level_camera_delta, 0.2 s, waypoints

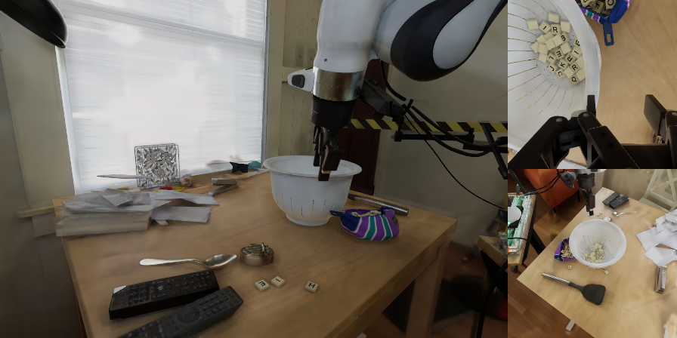R 149 134 562, 2 92 38, 1 38 -92, 51. Camera 319, 0 24 97, 100 -2 0

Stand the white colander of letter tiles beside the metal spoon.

R504492516501499502500
